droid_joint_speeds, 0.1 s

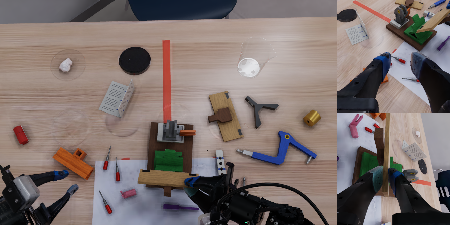R joints 2 44 -53 83 -28 -2 26, 221 -38 107, 45 82 -36, 70 -8 71, 6. L joints 14 -72 37 87 -33 -24 -34, 228 184 159, 55 -74 -39, -80 -59 0, 25. Camera 125 2 814, 33 -1 -94, -3 -100 0

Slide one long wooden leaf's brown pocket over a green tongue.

[0.00, 0.00, 0.00, 0.00, 0.00, 0.00, 0.00, 1.00, -0.33, 0.45, 0.15, -0.89, 0.99, -0.19, -1.19, 0.72]
